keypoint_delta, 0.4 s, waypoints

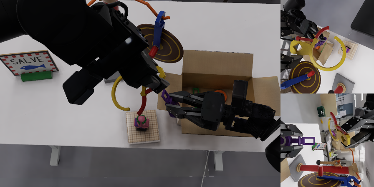R 85 653 262, -95 17 28, 29 6 95, 24. L 36 527 275, 48 86 16, -43 8 90, 47. Camera 861, 0 91 40, 100 0 0

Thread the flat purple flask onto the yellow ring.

R468498525500484463476477419 L500499500520496461481503541
